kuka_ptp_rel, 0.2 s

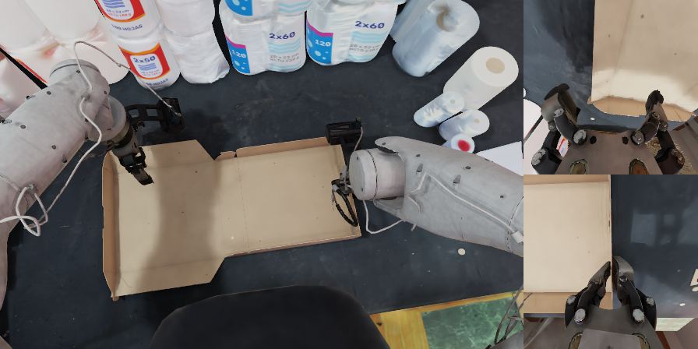R joints -108 66 104 -120 75 26 28, 378 -235 36, 21 0 -98, -1 -100 0, 2. L joints 132 77 -113 -74 -23 -51 -40, 501 197 71, 1 -6 -100, -98 -19 0, 120. Camera 188 -18 801, 30 -5 -95, -15 -99 0

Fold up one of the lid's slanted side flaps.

R: GRIP(0.0)
L: PTP_REL {A1 -1.89, A2 5.29, A3 7.25, A4 -0.01, A5 -1.44, A6 -2.10, A7 7.59}
L: GRIP(120.2)
